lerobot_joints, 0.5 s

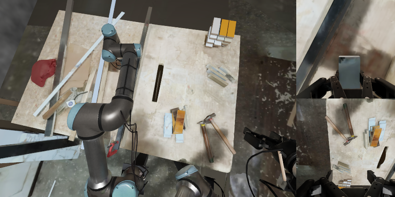R joints 45 -126 111 -95 -70 -40, 375 -269 422, 46 1 -89, 1 100 2, 87. L joints 96 -33 48 -107 -90 -19, 826 431 47, 3 1 -100, -43 90 0, 51. Camera 330 97 935, 22 10 -97, 14 -99 -7
{"right_j1.pos": 44.6, "right_j2.pos": -126.2, "right_j3.pos": 111.2, "right_j4.pos": -94.7, "right_j5.pos": -70.1, "right_j6.pos": -40.4, "right_grip.pos": 99, "left_j1.pos": 95.8, "left_j2.pos": -32.9, "left_j3.pos": 47.8, "left_j4.pos": -106.9, "left_j5.pos": -89.6, "left_j6.pos": -19.3, "left_grip.pos": 58}

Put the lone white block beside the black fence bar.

{"right_j1.pos": 44.6, "right_j2.pos": -126.2, "right_j3.pos": 111.2, "right_j4.pos": -94.7, "right_j5.pos": -70.1, "right_j6.pos": -40.4, "right_grip.pos": 99, "left_j1.pos": 95.6, "left_j2.pos": -29.1, "left_j3.pos": 45.5, "left_j4.pos": -108.1, "left_j5.pos": -89.6, "left_j6.pos": -19.2, "left_grip.pos": 12}
